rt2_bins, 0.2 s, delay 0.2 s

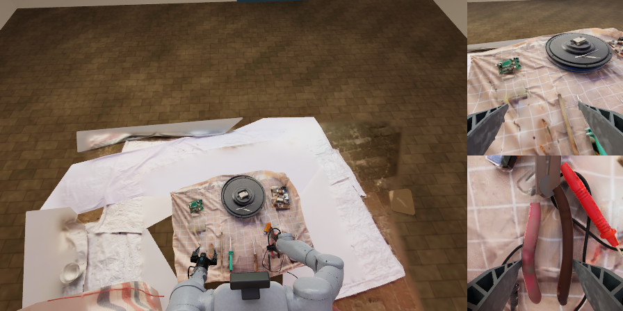R 241 -217 17, 0 9 -100, 4 -100 -9, 56. L 238 196 196, 78 -12 -62, -15 -99 0, 83. Camera 58 39 1578, 49 -1 -87, -4 -100 -1

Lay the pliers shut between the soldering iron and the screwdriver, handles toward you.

0 128 127 133 126 128 128 207 128 128 128 128 128 128 0
